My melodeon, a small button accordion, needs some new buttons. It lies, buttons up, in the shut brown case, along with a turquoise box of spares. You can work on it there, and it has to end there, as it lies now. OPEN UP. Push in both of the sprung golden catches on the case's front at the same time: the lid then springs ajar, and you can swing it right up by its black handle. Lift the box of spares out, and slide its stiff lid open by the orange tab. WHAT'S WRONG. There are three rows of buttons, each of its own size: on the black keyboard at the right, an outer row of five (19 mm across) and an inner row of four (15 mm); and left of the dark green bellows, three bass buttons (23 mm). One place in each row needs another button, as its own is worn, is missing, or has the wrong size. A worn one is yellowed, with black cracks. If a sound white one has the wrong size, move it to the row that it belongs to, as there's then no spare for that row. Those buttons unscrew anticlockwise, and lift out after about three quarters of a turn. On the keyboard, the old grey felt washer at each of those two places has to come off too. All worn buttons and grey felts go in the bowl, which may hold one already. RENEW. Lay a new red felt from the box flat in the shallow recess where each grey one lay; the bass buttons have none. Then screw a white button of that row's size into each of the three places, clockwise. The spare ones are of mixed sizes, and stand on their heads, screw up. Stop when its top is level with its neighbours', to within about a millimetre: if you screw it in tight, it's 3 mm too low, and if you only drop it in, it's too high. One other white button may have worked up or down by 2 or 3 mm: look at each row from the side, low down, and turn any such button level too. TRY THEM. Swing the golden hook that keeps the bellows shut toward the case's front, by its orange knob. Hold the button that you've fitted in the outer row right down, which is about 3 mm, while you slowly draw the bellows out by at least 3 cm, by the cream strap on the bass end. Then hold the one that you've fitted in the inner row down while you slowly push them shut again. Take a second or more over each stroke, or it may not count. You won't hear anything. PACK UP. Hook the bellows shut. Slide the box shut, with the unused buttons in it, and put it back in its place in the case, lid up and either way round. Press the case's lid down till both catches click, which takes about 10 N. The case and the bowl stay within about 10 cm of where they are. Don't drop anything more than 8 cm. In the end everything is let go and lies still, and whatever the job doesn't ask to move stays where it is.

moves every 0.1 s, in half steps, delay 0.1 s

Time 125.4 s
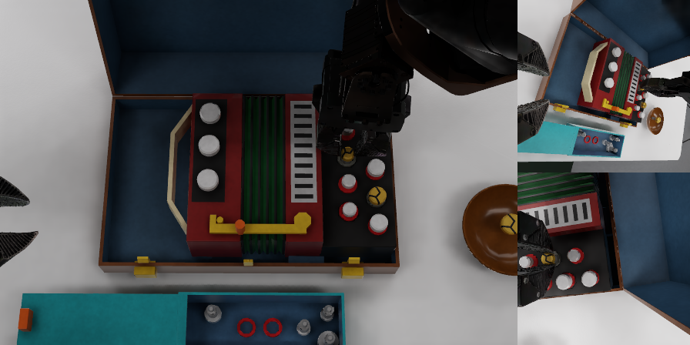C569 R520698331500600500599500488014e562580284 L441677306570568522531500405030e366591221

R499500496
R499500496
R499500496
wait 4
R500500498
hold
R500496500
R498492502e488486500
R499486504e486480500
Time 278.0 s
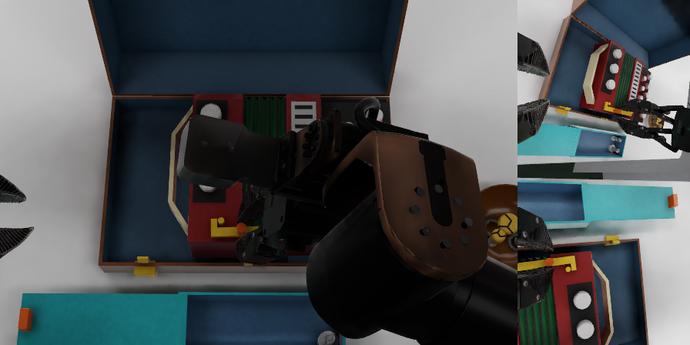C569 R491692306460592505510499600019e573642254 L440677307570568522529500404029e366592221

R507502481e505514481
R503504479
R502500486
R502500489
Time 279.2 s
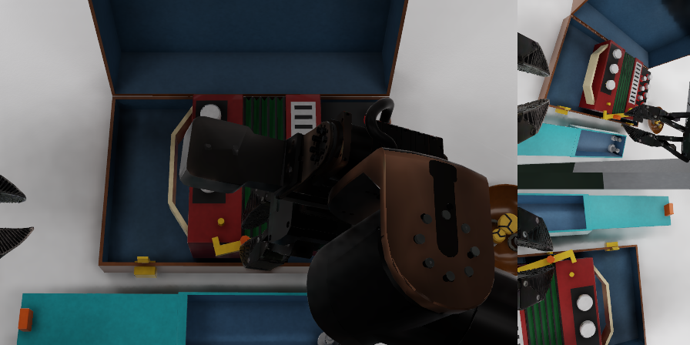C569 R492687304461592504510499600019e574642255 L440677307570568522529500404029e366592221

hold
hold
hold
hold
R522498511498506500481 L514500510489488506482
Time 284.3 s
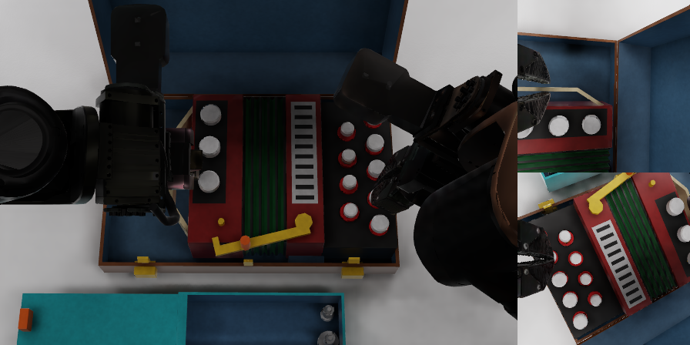C569 R528696320473595514542499591000e584642248 L471697327500595531600500501011e400606271

R495508497 L500506498
R495506497 L500504498
R497504496 L502504498
R497504494 L502502498500500500489
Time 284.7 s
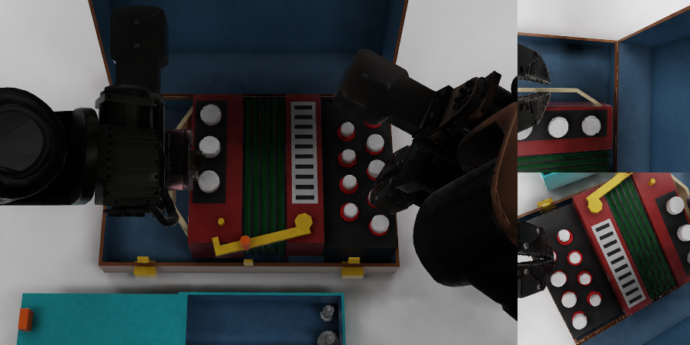C569 R528697320472595514542499591000e584643248 L471698327500595531600500501011e400606271

R497504494 L502502498500500500489
R497504496 L500502498500500500493
R499504496 L498502498500500500495
R499504496 L498502498500500500495
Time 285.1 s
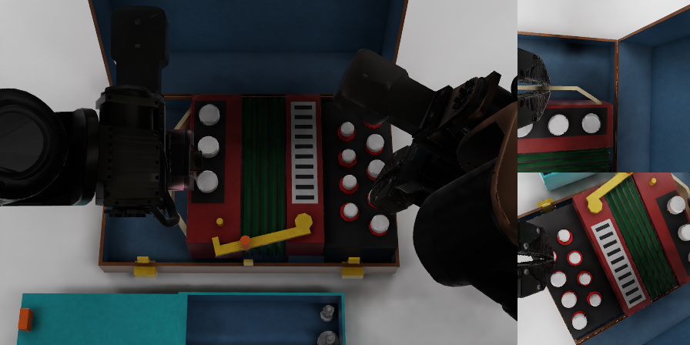C569 R528697320472595514542499591000e584643248 L471698327500595531600500501005e400606271

R499504496 L498502498500500500495
R499504496
R499504496
R499504496
R499504496
R499504496
R499504496
R499504496
R499504496
R499504496
R499504496 L498500498
R499504496 L493500497
R499504496 L491498497
R499504496 L489498498
R499504496 L489500498
R499504496 L489500498
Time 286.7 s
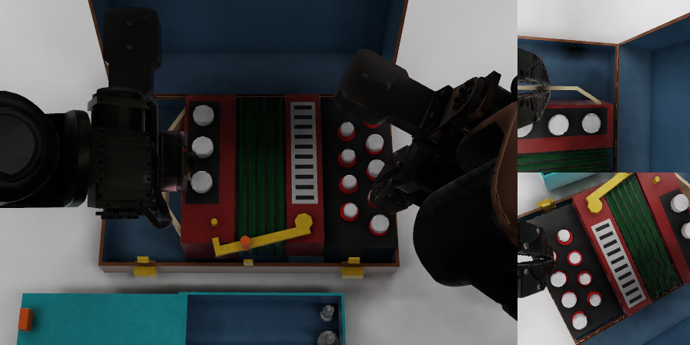C569 R528697320472595514542499591000e584643248 L469698326500595531600500501005e398606270

R499504496 L490500500
R499504496 L488498498
R499504496 L488498498
R499504496 L488500498
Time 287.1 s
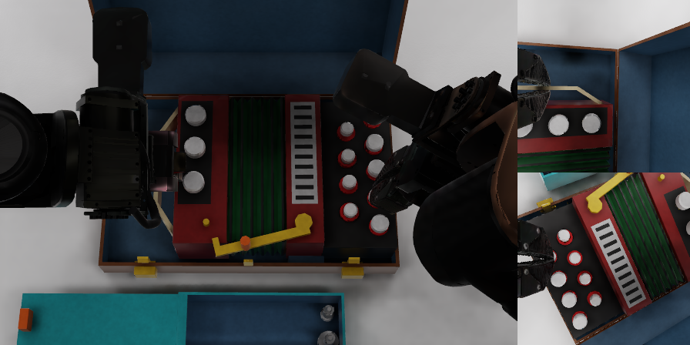C569 R528697320472595514542499591000e584643248 L467698326500595531600500501005e397606269

R499504496 L488500500
R499504496 L488500500
R499504496 L488498500
R499504496 L488498500
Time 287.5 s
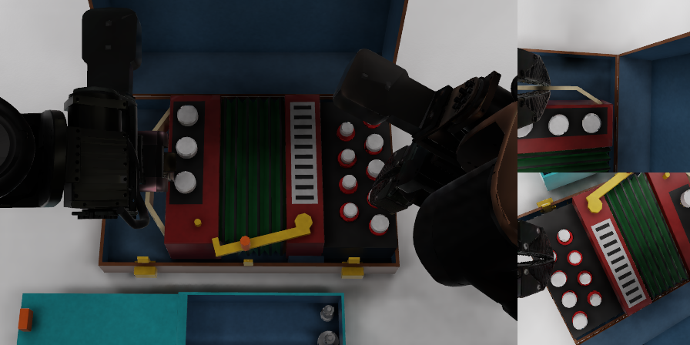C569 R528697320472595514542499591000e584643248 L465698326500595531600500501005e395605268

R499504496 L488500500
R499504496 L488500500
R499504496 L486500498
R499504494 L486498498
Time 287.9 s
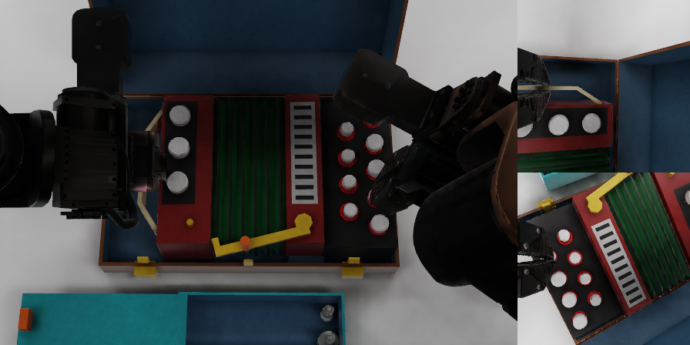C569 R528697320472595514542499591000e584643248 L463698326500595531600500501005e394605267

R499504494 L488498500
R499504496 L492500499
R499504496 L494500499
R499504496
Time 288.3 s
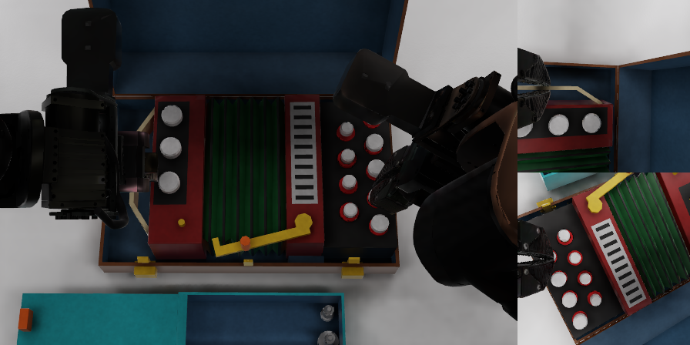C569 R528697320472595514542499591000e584643248 L461698326500595531600500501005e393604267

R499504496
R499504494
R499504494
R499504496
R499504496
R499504496
R499504496
R499498496
R499490496
R491478508
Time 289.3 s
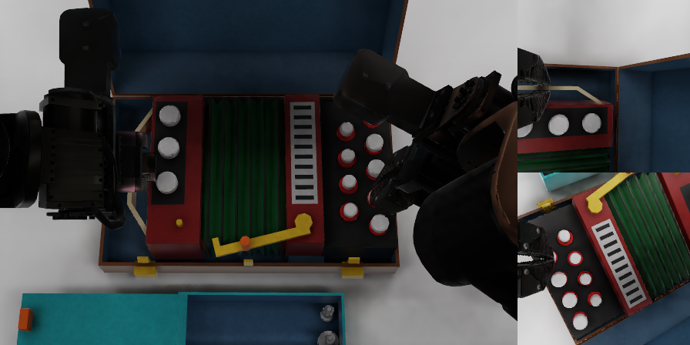C569 R528696319472595513542500591000e583642249 L461698326500595531600500501005e393604266

R483470521
R474476539
R471484545
R476490538
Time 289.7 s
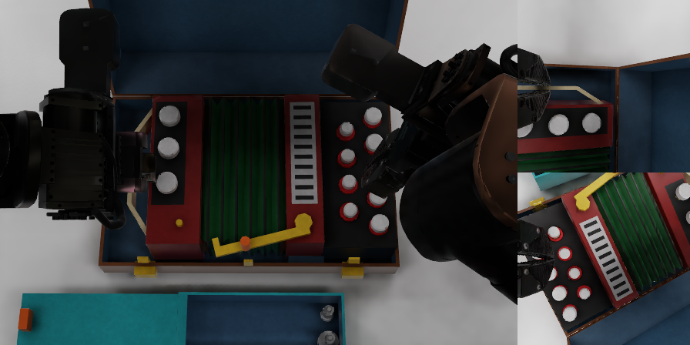C569 R523693325472595513542500591000e580640254 L461698326500595531600500501005e393604266

R481496533
R484500529
R485498523
R492504513
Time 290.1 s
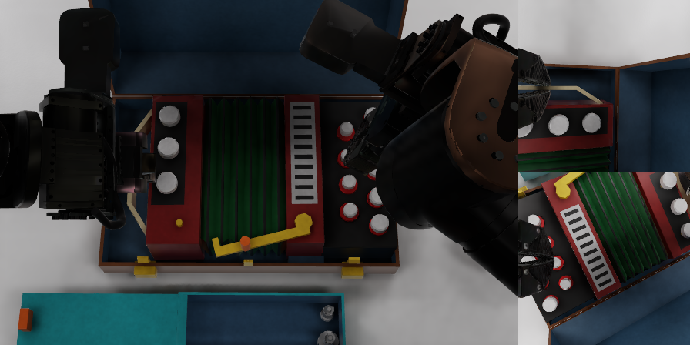C569 R521693330472595512542500591000e576639257 L461698326500595531600500501005e393604266

R497510509
R498512502
R498510502
R498510502
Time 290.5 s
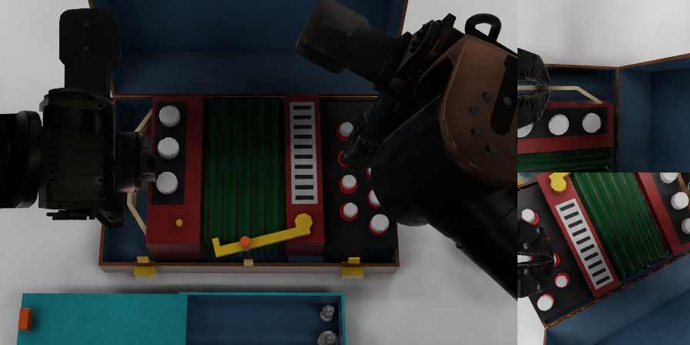C569 R520696331473595513542500591000e574640257 L461698326500595531600500501005e393604266

R498508502
R498508500
R498506500
R500504500
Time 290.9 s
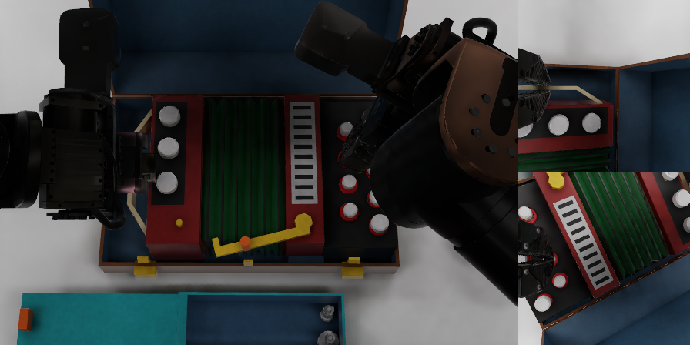C569 R520697331472595513542500591000e574640256 L461698326500595531600500501005e393604266

R500504500
R500504498
R500504498
R500504498
R502504498
R500504498
R500504498
R500504498 L502500500
R500504498 L504500501
R500504498 L508500501
R500504498 L512500500
R500504498 L512500500
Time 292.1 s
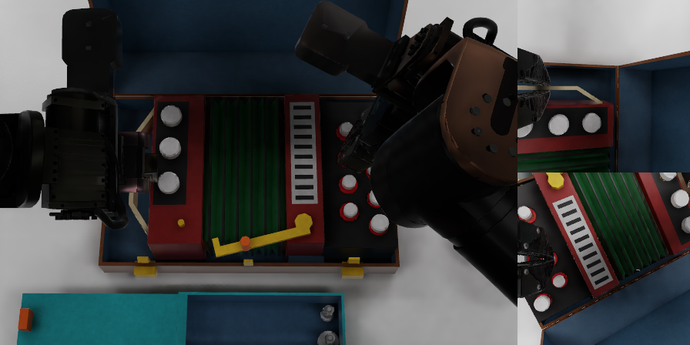C569 R520697331472595513542500591000e573640256 L461698326500595531600500501005e393604267

R502504498 L514500502
R502504498 L514500502
R500504498 L514500502
R500504498 L514500502
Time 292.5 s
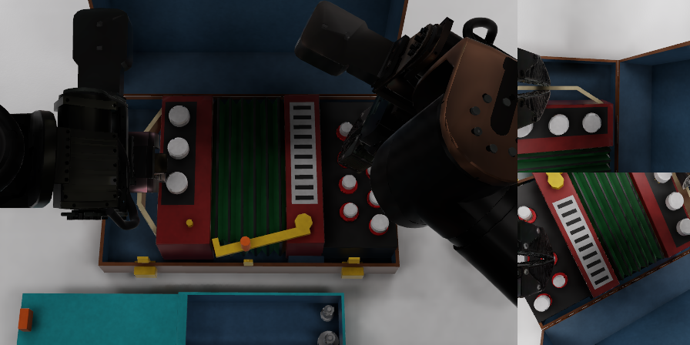C569 R520697331472595513542500591000e573640256 L464698326500595531600500501005e395605268

R502504498 L514500502
R502504498 L512500502
R500504498 L512500502
R500504498 L514500502
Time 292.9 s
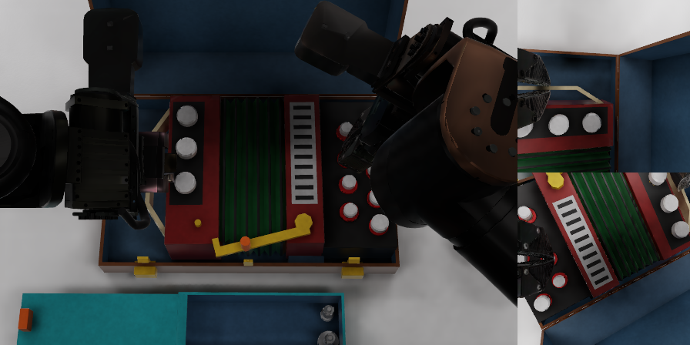C569 R520697331472595513542500591000e573640256 L466698326500595531600500501005e396605269

R502504498 L514500502
R502504498 L514500502
R500504498 L514500502
R500504498 L514500502
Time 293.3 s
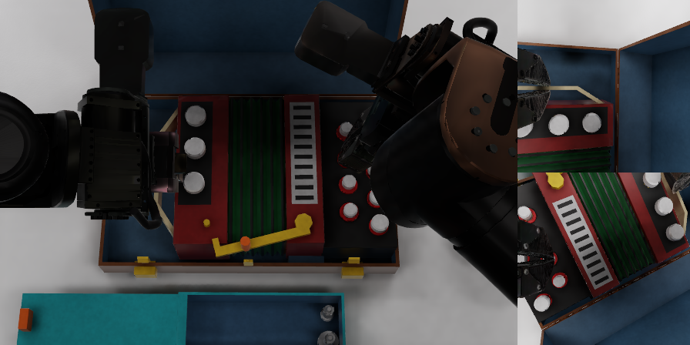C569 R520697331472595513542500591000e573640256 L469698326500595531600500501005e398606270

R502504498 L512500502
R502504498 L512500502
R500504498 L514500502
R500504498 L514500502
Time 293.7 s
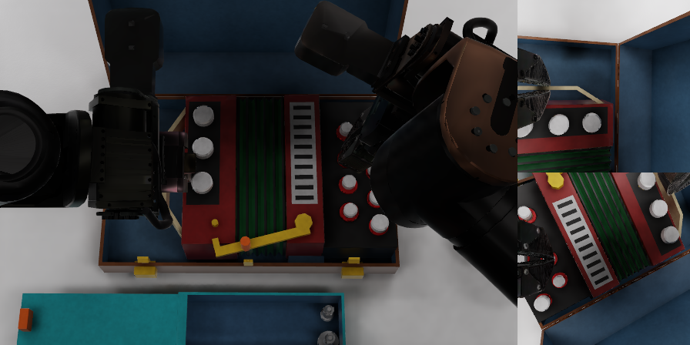C569 R520697331472595513542500591000e573640256 L471698326500595531600500501005e399606271

R502504498 L512500502
R502504498 L510500500
R500504498 L508500501
R500504498 L508500501
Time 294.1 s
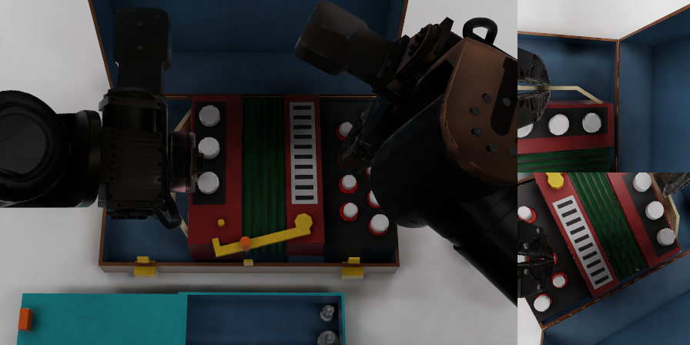C569 R520697331472595513542500591000e573640256 L472698326499595531600501501005e400606271

R502504498 L508500501
R502504498 L508500501
R500504498 L508500501
R500504498 L508500501
R502504498 L508500501
R502504498 L508500501
R500504498 L508500501
R500504498 L508500501500500498514
R502504498 L508500501500500498507
R502504498 L508500501500500498505
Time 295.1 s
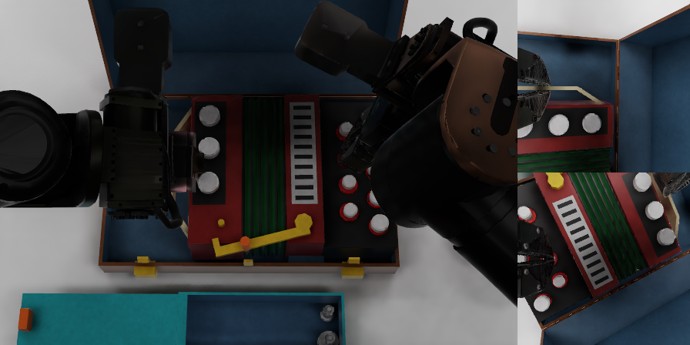C569 R520697331472595513542500591000e573640256 L471698326498595531600501501009e400606271

R500504498 L511498502
R500504498 L511498502
R502504498 L512500500
R502504498 L512494500
R500504498 L512488502
R500504498 L512480500
R502504498 L512470502
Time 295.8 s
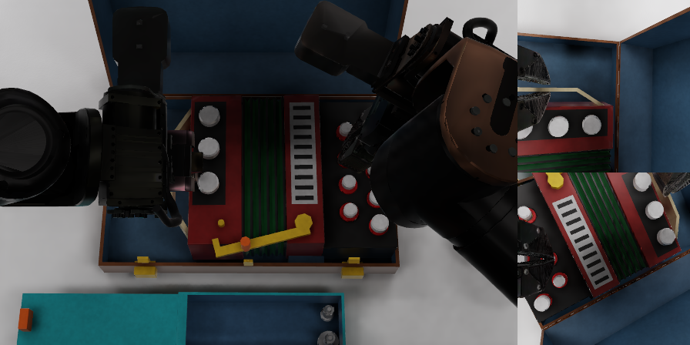C569 R520697331472595513542500591000e573640256 L472697326499595530600501501009e400606272

R502504498 L509472505
R502504498 L500480510
R502504498 L496488511502534512500
R502504498 L498492511502568524500
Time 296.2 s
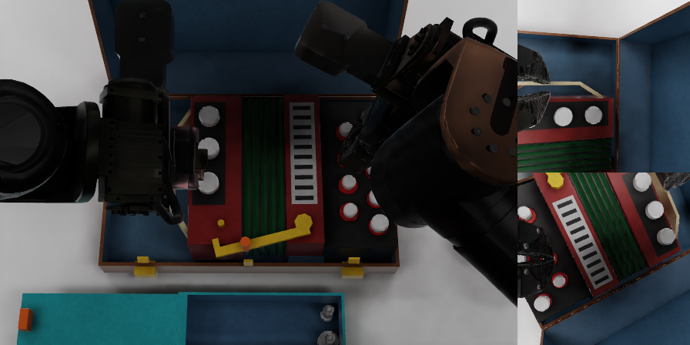C569 R520697331472595513542500591000e574640257 L473694325500596529600501495010e401604272

R502488498 L495490517504580528500
R502474498 L495492517504580528500
R484462488500494502519 L493492517504580528500
R468460475503488504519 L496492515504580528500e540476522
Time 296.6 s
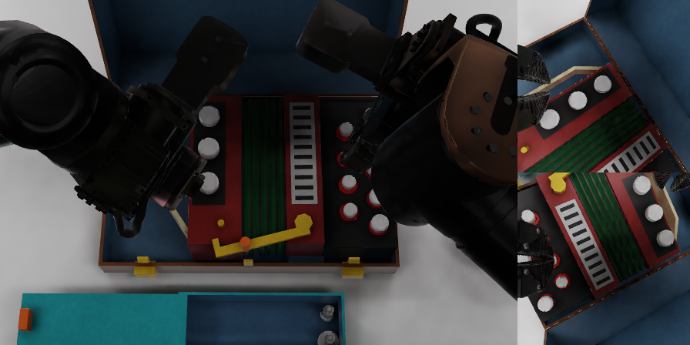C569 R519693330472595512541501591002e574639257 L473694324500596529573520435010e407596278

R454466463503484504516 L484492503502550512523e500490500
R448474456503482504507 L481492485497522494523
R448480456503482506500 L471496482497512492517
R450484453503482506500 L472494478496512490507
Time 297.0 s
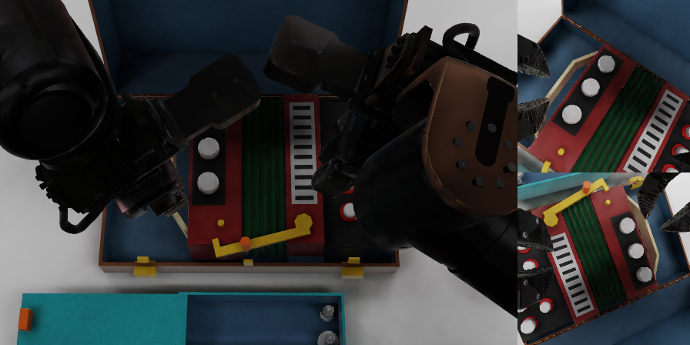C569 R510688321467594510530501595018e575639257 L469694321505596527553520418031e404593277

R447488450503482506500 L467494473496514488500
R445488446503482506500 L461494472498516488500
R462492466501488504500 L477496483499510492500
R476496479500492502500 L472496476498512490500
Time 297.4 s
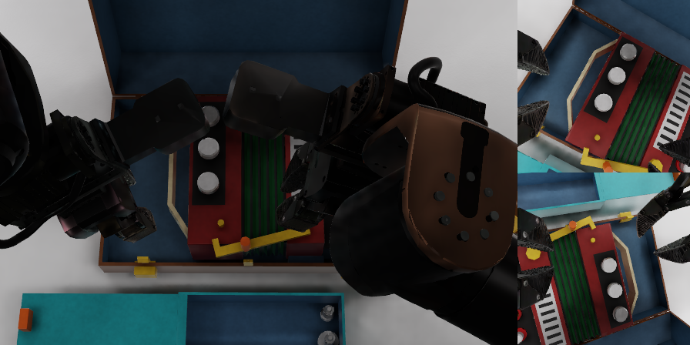C569 R500687312464593507520501598018e574641256 L462694315514597522546513412033e393592269

R484498486500494502500e505496503 L460496468497520484500
R484496488500494502500e505496503 L458498468498516488500
R489494492502494502500 L462498468498516488500
R484496486502494502500 L458496462497520484500
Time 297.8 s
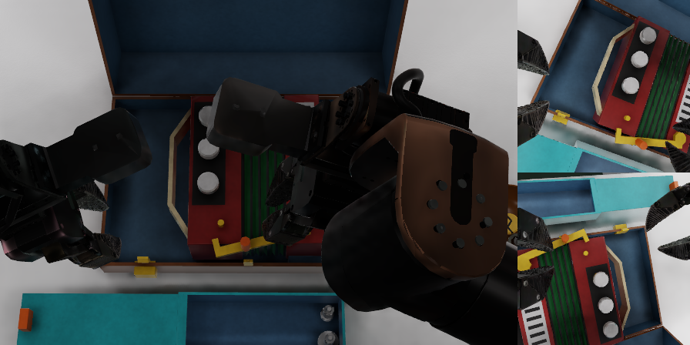C569 R498687310462593505517501599018e574641256 L456694308525595517536508407033e383591259

R483498484502494502500 L456498468498514488500
R484498486502494502500 L462498468500516486500
R482498487502494502500 L458498462501520482500
R484498490 L456502466500514486500
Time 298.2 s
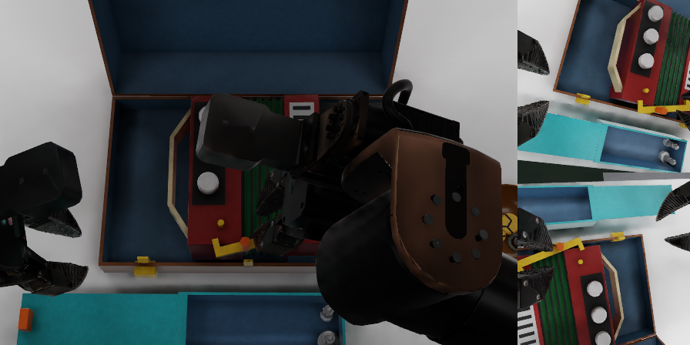C569 R496687307462592504513501599018e574641255 L448693300537592511523503403033e374591244

R487496492502496502500 L460500466500514486500
R489496492 L459498470502516486500
R489496492502496502500 L453504471500512488500
R493498495 L473502486501506492500
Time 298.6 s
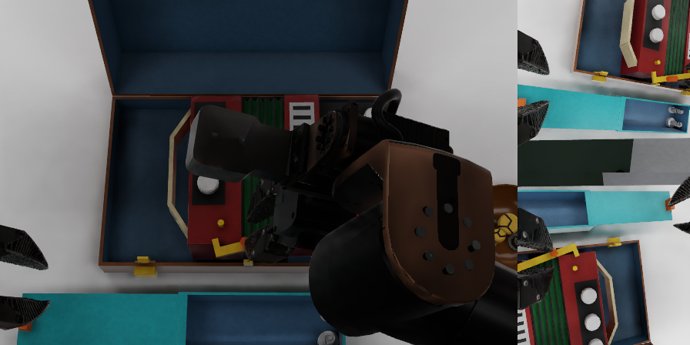C569 R493687305461592504511500599018e573642254 L440694291549587505510499401033e368592228

R493496497 L476502490501506494500
R494496499 L478502487503508493500
R494496499 L474504488501506494500
R496496499 L478502489501506496500
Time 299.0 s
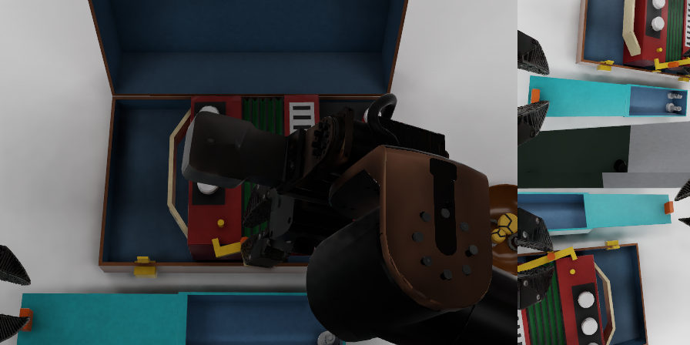C569 R493688305461592504510500599018e573642254 L437694288553585503506499400033e367593222

R496496499500498502500 L481502493502504498500
R496496499 L483502493501502496500
R498496500 L483502495501504496500
R498496502 L481504495502504498500
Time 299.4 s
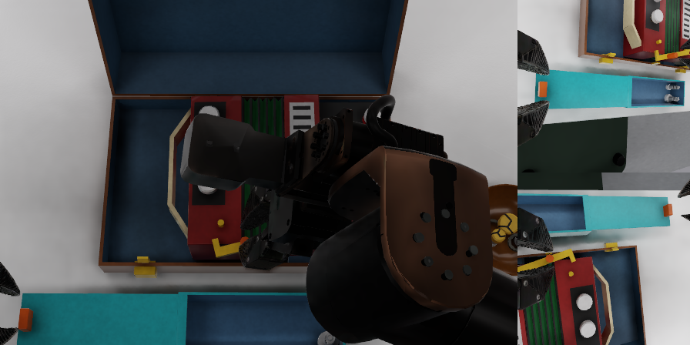C569 R492688304460592503510501600018e573643254 L434694286556583501503499400033e366593219

R496494503 L485502494502504498500
R498496502 L489502498
R498496500 L492502503
L495502505
